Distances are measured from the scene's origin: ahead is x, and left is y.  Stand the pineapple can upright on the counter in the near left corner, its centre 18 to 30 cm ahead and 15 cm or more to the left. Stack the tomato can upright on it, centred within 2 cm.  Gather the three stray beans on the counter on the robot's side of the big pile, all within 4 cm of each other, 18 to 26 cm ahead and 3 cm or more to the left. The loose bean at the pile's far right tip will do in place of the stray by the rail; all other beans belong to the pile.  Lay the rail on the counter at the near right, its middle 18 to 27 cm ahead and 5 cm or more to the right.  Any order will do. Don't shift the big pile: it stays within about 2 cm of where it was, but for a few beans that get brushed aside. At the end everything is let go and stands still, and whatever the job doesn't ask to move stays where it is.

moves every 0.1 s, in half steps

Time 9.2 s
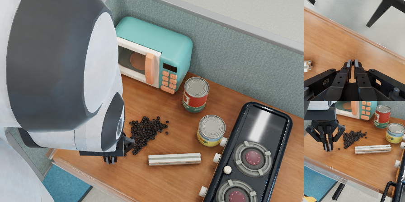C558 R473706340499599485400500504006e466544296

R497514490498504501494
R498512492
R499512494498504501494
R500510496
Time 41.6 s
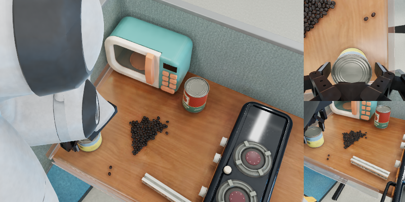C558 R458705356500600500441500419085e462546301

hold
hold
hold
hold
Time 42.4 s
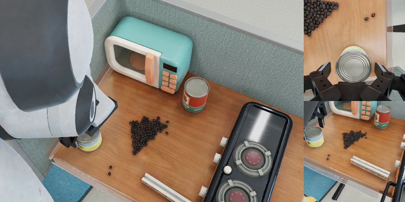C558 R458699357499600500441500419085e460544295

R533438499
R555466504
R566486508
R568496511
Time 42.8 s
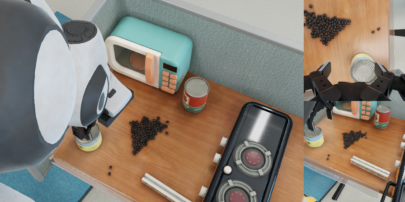C558 R468692358499600500441500419085e459542286

R566494512
R566490512
R567490510
R567492510
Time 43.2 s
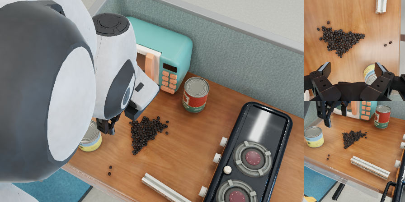C558 R483691360499600500441500419085e463542287

R565494511
R566492512
R567492510
R566492512
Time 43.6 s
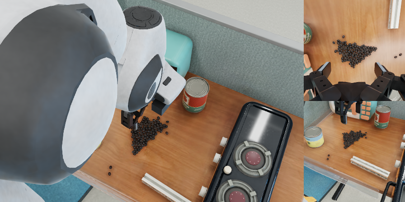C558 R497689363499600500441500419085e467543290

R565494515
R564494522
R562496523
R561496528
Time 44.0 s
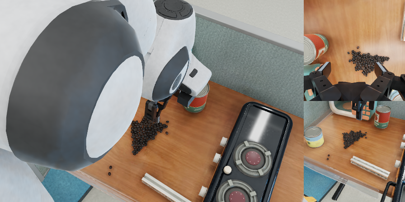C558 R510688367499600500441500419085e472544295

R558498532
R556500537
R552502539
R532502524
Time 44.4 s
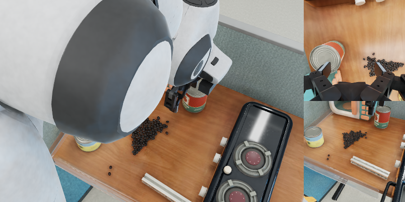C558 R521688375500600500441500419085e477547301

R525500524
R522500523
R529500528
R520502519
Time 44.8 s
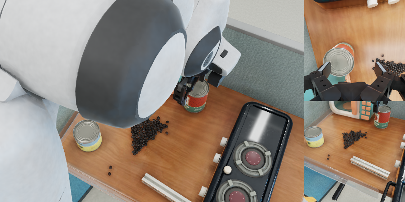C558 R526689379500600500441500419085e479549305

R513500514
R509500514
R511502514
R511502513
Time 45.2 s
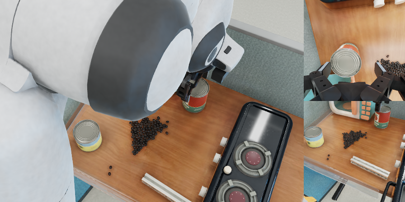C558 R528689382500600500441500419085e481551307

R510500511
R510498511
R510500511
R508500507
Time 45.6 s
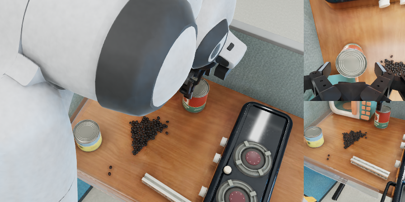C558 R530690385500600500441500419085e482552309

R504498503
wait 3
R500504500
R500510500
R500512500
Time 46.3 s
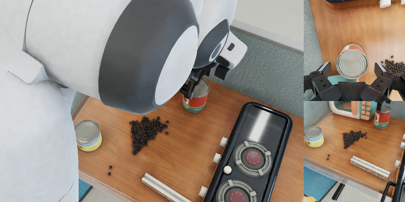C558 R530691385499600499441499419085e482553310

R502514504
R502512504
R501512502
R501512502
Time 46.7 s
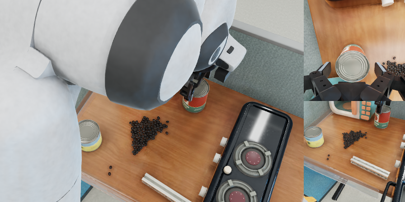C558 R530693385499600499441499419085e483554311

R501514502
R501512502
R501512502
R501512502
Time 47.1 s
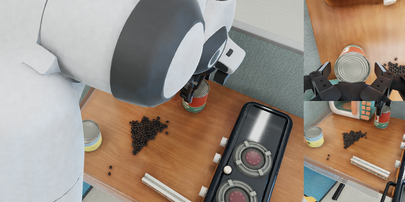C558 R530695385499600499441499419085e484555313

R501512502
R501514502
R501512502
R501510502
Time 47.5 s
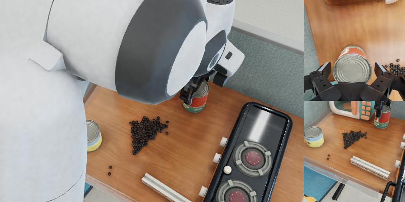C558 R530698385499600499441499419085e485556314

R501506502
hold
hold
hold
hold
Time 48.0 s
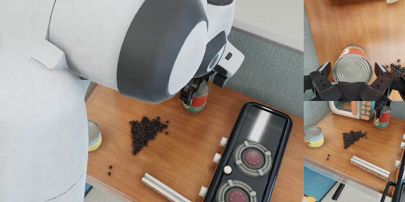C558 R530698385499600499441499419085e485556314

R498500501502500499460
R498502501502500499460
R497502499500500500460
R499500498500500500460
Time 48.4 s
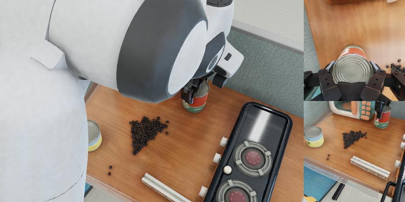C558 R530698385500600500441500419063e485556314

R500498500500500500460
R500498500500500500460
R500486500500500500460
R500474500
